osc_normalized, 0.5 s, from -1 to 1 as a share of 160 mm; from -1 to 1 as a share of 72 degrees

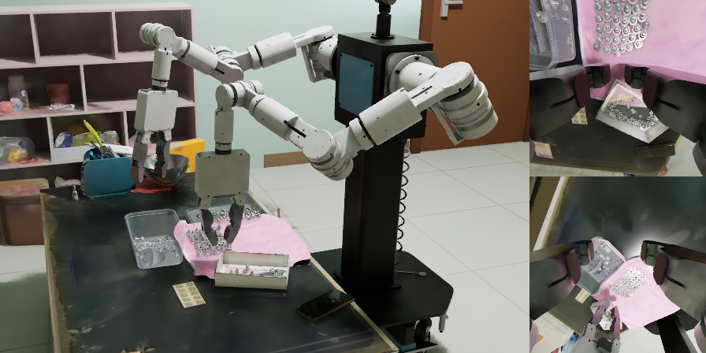R 692 -240 195, 18 5 -98, -77 -62 -17, 101. L 532 34 60, 5 -3 -100, -100 -2 -5, 38. Camera 986 1676 887, -32 -88 -34, -94 34 0

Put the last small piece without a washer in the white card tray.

[0.000, 0.000, 0.000, 0.000, 0.000, 0.000, -1.00, 0.009, -0.048, -0.195, -0.001, 0.006, 0.073, 0.44]
